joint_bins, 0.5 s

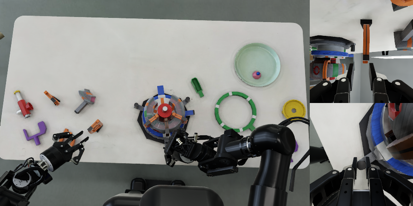R joints 83 -9 -35 101 -79 8 -23, 255 -13 47, 18 42 -89, 92 -40 -1, 18. L joints 20 59 -55 -91 -54 -24 26, 268 298 110, 63 -60 -49, 68 73 -2, 28. Camera 140 29 1358, 21 1 -98, 5 -100 0

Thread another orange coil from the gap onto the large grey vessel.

128 128 128 128 128 128 128 50 123 125 129 133 131 131 128 80
